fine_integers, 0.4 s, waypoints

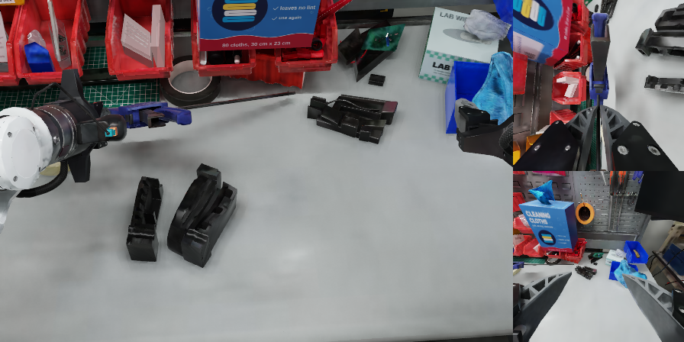R 588 -319 342, 90 4 -44, 4 -100 0, 76. L 749 167 156, 73 -26 -63, -66 -2 -75, 5. Camera 90 -16 901, 60 -3 -80, -6 -100 0
58757,-31914,34234,-26451,-526,-16489,7640,74927,16692,15622,-16913,18729,-10573,472

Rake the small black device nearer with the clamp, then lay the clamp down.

58753,-31898,34219,-26454,-512,-16506,7640,77004,11945,15456,-16818,18813,-10532,37
